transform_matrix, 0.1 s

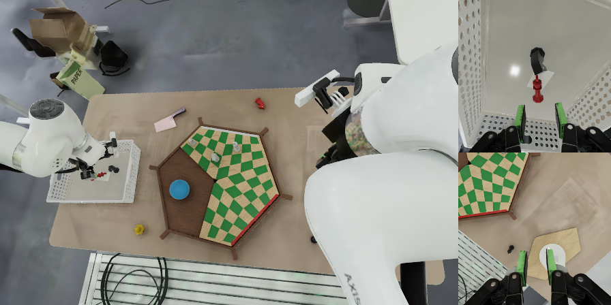R 486 -289 331, 18 18 -97, 71 -70 0, 24. L 513 444 74, -14 31 -94, -92 -40 0, 38. Camera 296 -200 853, 33 21 -92, 8 -98 -19
right matrix: 0.678 0.712 0.183 0.486 0.688 -0.702 0.183 -0.289 0.259 0.002 -0.966 0.331; gripper: 0.024
left matrix: 0.375 -0.916 -0.140 0.513 -0.862 -0.400 0.312 0.444 -0.343 0.004 -0.939 0.074; gripper: 0.038

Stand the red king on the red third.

right gripper: 0.023
left matrix: 0.374 -0.917 -0.139 0.513 -0.862 -0.399 0.313 0.450 -0.343 0.003 -0.939 0.047; gripper: 0.039
